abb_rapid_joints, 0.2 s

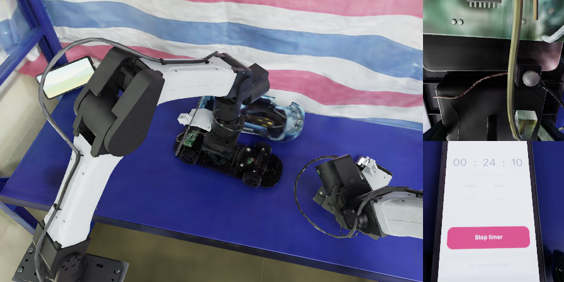R joints 34 86 28 -11 33 53, 268 -244 14, 55 -29 -78, -45 -89 2, 98. L joints -36 127 99 -64 0 -116, 337 69 28, -3 2 -100, 99 -16 -3, 62. Camera -121 9 698, 58 11 -81, 20 -98 1
T_ROB_R: MoveAbsJ [33.6,85.6,28.2,-11.2,33.3,53.3], vmax, fine, tool0;
T_ROB_R: g_MoveTo 97.8;
T_ROB_L: MoveAbsJ [-35.5,127.4,98.8,-63.7,-0.2,-116.2], vmax, fine, tool0;
T_ROB_L: g_MoveTo 62.0;

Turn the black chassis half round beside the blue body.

T_ROB_R: MoveAbsJ [34.4,86.6,28.5,-10.7,34.2,53.7], vmax, fine, tool0;
T_ROB_L: MoveAbsJ [-38.6,121.9,96.2,-65.4,-0.2,-116.5], vmax, fine, tool0;
T_ROB_L: g_MoveTo 20.5;
